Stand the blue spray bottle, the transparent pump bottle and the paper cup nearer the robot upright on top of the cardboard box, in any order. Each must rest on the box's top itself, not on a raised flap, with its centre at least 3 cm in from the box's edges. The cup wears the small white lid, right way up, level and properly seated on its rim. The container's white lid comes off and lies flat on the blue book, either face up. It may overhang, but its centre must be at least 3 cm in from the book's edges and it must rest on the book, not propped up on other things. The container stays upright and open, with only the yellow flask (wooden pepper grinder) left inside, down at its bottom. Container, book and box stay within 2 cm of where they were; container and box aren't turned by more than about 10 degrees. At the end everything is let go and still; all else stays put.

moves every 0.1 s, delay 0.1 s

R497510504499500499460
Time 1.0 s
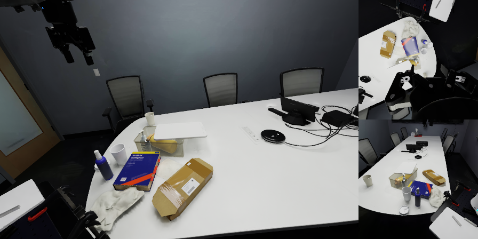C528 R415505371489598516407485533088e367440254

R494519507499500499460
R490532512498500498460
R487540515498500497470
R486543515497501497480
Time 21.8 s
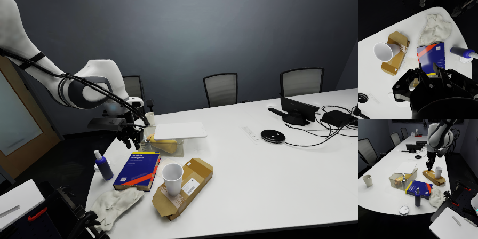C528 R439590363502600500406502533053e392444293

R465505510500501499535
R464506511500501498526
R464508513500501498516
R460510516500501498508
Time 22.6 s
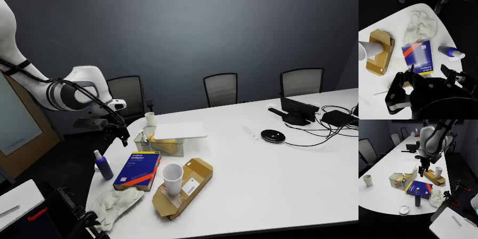C528 R417594373501600500406501533088e388445298

R468510515
R467510517500501499500
R467510519
R463511523
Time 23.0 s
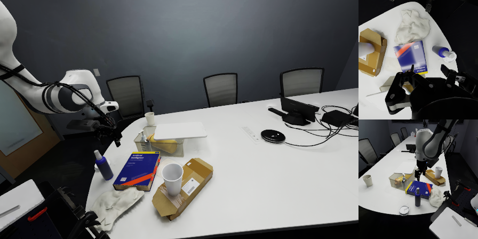C528 R406596377501600500406501534088e387446301

R470509519
R468510520
R467511521500500499500
R462512524
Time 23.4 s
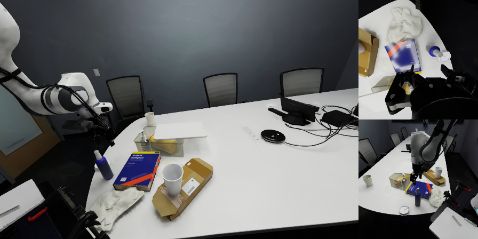C528 R396598383500600500406501534088e386448306

R469510520
R468513520
R468515520
R464518522500501499500
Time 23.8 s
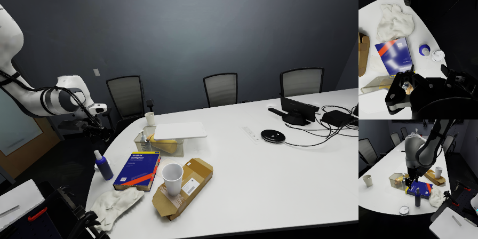C528 R385601388500600500406500533088e385450311

R471516519
R472521519
R473526520
R473530520
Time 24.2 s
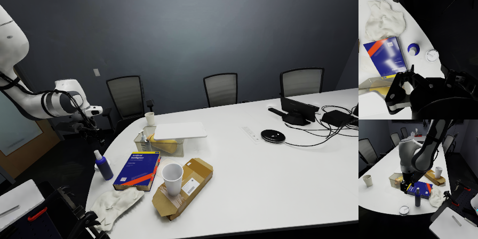C528 R375605393499600499406499533088e383454317

R473537519
R475541518
R484533514
R489533512
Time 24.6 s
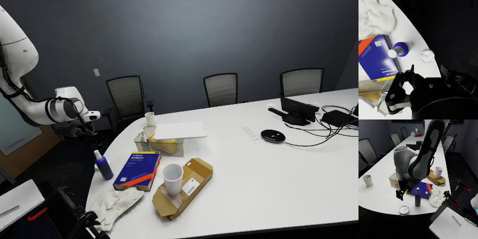C528 R367615397499600499406499534088e381460325

R492532511
R494532510
R494532509
R496529507
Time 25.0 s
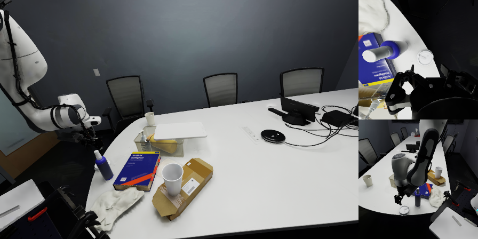C528 R364623399499600499406499534088e379467332

R497526507
R499522506501500498500
R500519505
R500517504
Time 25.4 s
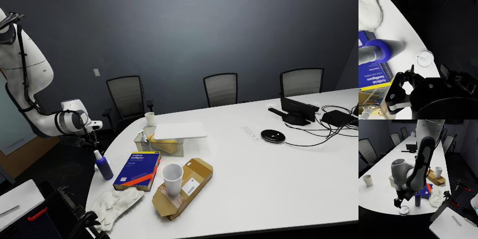C528 R363629400498600499406499534088e379472336

R501516503
R500512503
R500511503
R500511503
